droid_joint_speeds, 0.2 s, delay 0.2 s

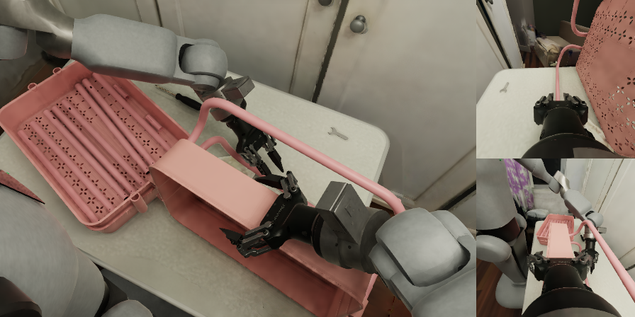R joints -110 -24 35 119 56 15 -35, 281 -143 262, -1 79 -61, 100 1 0, 101. L joints 13 -69 59 -62 -41 10 44, 457 -132 57, -11 -76 -65, -99 5 11, 33. Camera 103 -266 833, 38 26 -89, 57 -82 0

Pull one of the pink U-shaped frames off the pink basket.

[-0.02, -0.01, 0.01, 0.00, 0.00, 0.00, 0.01, 0.51, 0.08, -0.25, 0.02, 0.26, 0.03, -0.07, -0.06, 0.67]
